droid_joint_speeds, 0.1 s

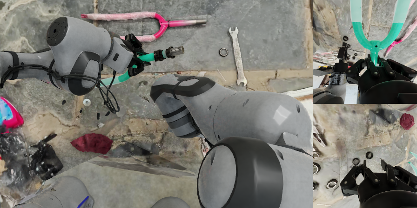R joints -32 45 29 -143 39 174 -49, 365 -108 64, -9 43 -90, 3 90 43, 61. L joints 40 39 -48 -138 11 173 65, 508 -7 205, 11 -44 -89, 97 25 0, 27. Camera 325 -149 993, 5 10 -99, 17 -98 -9

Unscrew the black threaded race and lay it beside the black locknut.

[0.01, -0.35, -0.21, -0.02, -0.10, -0.41, 0.02, 0.32, -0.84, 0.06, 0.63, 0.25, 0.06, 0.03, -0.30, 1.00]
